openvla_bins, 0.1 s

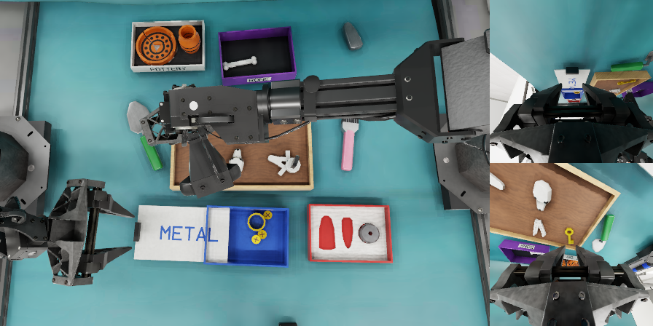R -92 -76 621, -9 -5 99, -94 32 -7, 23. L -204 115 575, 50 20 84, 4 -98 20, 47. Camera 673, 0 -20 -98

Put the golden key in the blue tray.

129 128 129 128 128 128 90 128 128 128 128 128 128 190
